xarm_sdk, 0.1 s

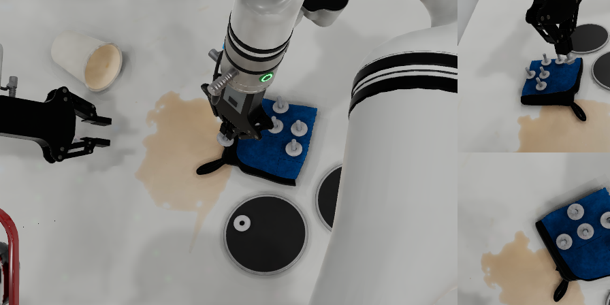R 381 -86 112, 3 27 -96, -66 -72 -22, 3. L 394 83 93, 18 -65 -74, -96 4 -28, 20. Camera -16 -213 871, 43 15 -89, 3 -99 -15
right.set_servo_cartesian([381.0, -85.5, 112.1, -167.0, 9.3, -40.6])
right.set_gripper_position(38)
left.set_servo_cartesian([394.1, 83.4, 93.4, -159.2, -38.1, -105.8])
left.set_gripper_position(277)

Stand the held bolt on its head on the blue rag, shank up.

right.set_servo_cartesian([389.1, -98.5, 100.6, -169.0, 4.0, -36.3])
right.set_gripper_position(0)
left.set_servo_cartesian([405.9, 95.5, 87.0, -152.9, -27.2, -121.2])
left.set_gripper_position(275)
